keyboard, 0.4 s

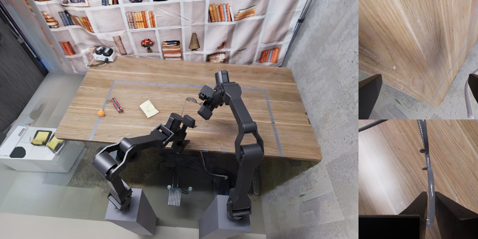R 147 759 617, -33 86 39, 55 -16 82, 5. L 77 839 496, 67 61 43, 35 -77 54, 84. Camera 945, 1 82 57, 100 -1 0

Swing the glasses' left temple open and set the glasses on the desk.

R> x5 L> a23 r35 s12 k1 q2 j2 z2
